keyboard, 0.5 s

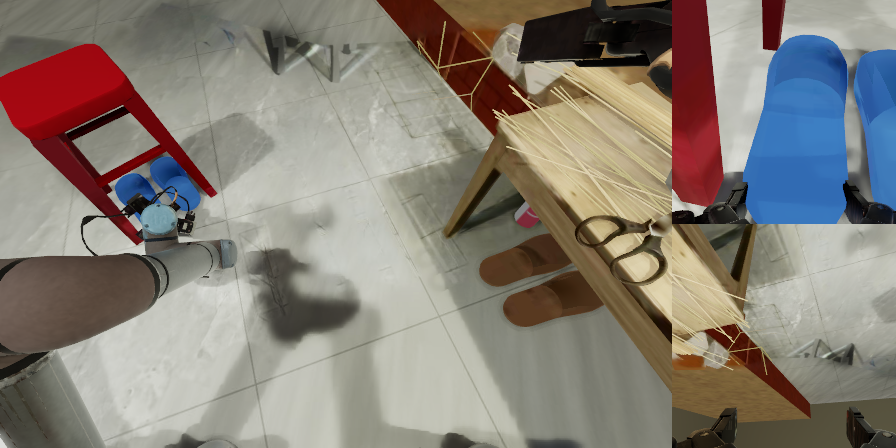R 212 156 273, 1 54 84, -100 -1 1, 88. L -606 832 508, -53 73 42, 60 -2 80, 77. Camera 857, -2 86 51, 100 3 0

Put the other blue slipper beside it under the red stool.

L> a2 f3 w2 z10
